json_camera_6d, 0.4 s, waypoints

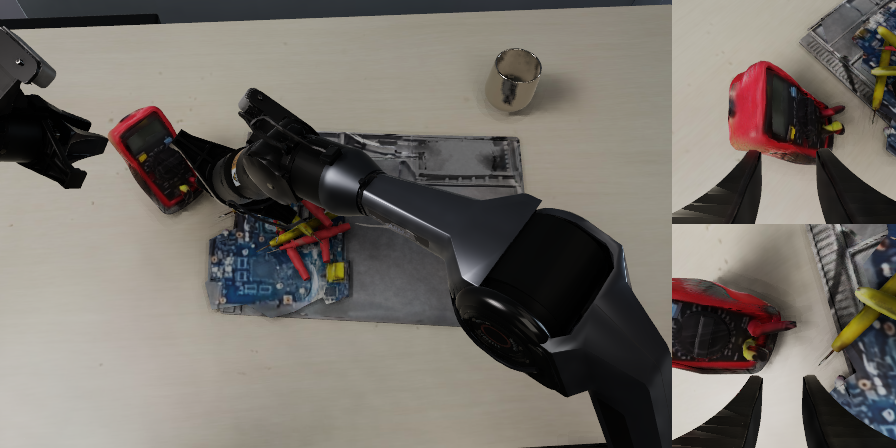R -145 -48 726, -42 6 91, 76 57 31, 22. L -291 -103 667, 47 -7 88, 72 61 -33, 29. Camera 715, 0 -46 -89
{"right": {"position": [-0.145, -0.048, 0.726], "rotation": [0.503, -0.816, 0.284, 0.758, 0.575, 0.308], "gripper": 0.022}, "left": {"position": [-0.291, -0.103, 0.667], "rotation": [0.515, -0.787, -0.340, 0.718, 0.613, -0.329], "gripper": 0.029}}

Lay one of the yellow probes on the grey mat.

{"right": {"position": [-0.075, -0.013, 0.720], "rotation": [0.177, -0.917, 0.357, 0.975, 0.212, 0.061], "gripper": 0.022}, "left": {"position": [-0.323, -0.012, 0.625], "rotation": [0.144, -0.935, -0.323, 0.979, 0.182, -0.092], "gripper": 0.029}}
